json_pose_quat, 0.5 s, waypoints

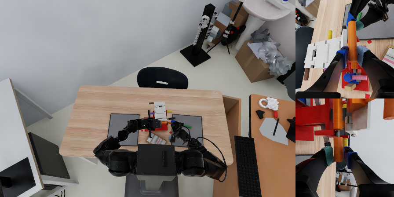R 293 -118 142, 79 57 -23, 26 2 96, 14. L 274 -26 204, 29 -78 -55, -91 -5 -41, 12. Camera -111 17 1246, 47 2 -88, 2 -100 -2
{"right": {"position": [0.293, -0.118, 0.142], "rotation": [0.245, 0.405, 0.672, 0.570], "gripper": 0.014}, "left": {"position": [0.274, -0.026, 0.204], "rotation": [0.162, 0.573, -0.668, 0.446], "gripper": 0.012}}

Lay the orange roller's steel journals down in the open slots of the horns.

{"right": {"position": [0.296, -0.119, 0.143], "rotation": [0.248, 0.403, 0.672, 0.570], "gripper": 0.000}, "left": {"gripper": 0.000}}
